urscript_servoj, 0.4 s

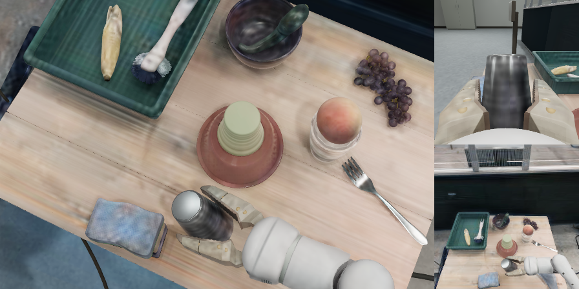R joints -63 91 91 87 -7 65 -85, 381 -8 145, 5 99 -13, 100 -5 1, 72. Camera 208 -121 1101, 29 13 -95, 41 -91 0
servoj([-1.0909, 1.5853, 1.5917, 1.5104, -0.1146, 1.1333, -1.4822])
rq_move(135)

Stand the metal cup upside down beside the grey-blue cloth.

servoj([-1.1428, 1.6126, 1.5508, 1.4249, -0.0891, 1.2278, -1.5363])
rq_move(201)
